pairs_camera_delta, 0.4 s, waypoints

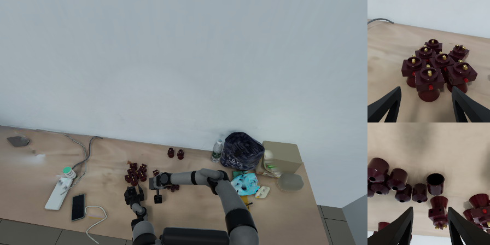R -152 381 1205, -4 38 92, -100 5 -6, 40. L -309 395 1202, -29 -56 77, 96 -21 20, 59. Camera 1240, 1 -67 -74

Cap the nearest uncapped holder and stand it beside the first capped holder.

R: position x=-12 y=+8 z=+12 rotation rx=+0.5 ry=-0.6 rz=-0.6 | L: position x=+1 y=+0 z=+1 rotation rx=+0.2 ry=+0.2 rz=-0.1 grip=+1
